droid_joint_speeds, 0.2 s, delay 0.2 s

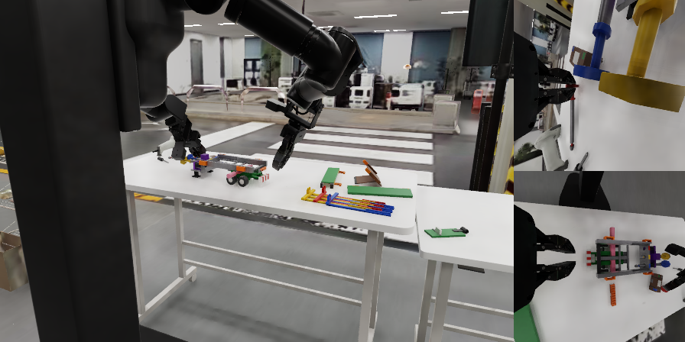R joints -39 -52 56 -94 -6 32 58, 447 -219 85, 5 41 -91, 99 -13 0, 19. L joints -54 24 -78 -45 -89 -9 -25, 669 230 32, 71 3 -70, -12 99 -8, 8. Camera -728 -628 412, 89 37 -27, 39 -92 0

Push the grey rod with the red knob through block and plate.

[0.00, 0.00, 0.00, 0.00, 0.00, 0.00, 0.00, 0.81, -0.04, 0.19, 0.03, -0.36, 0.06, -0.09, -0.19, 1.00]
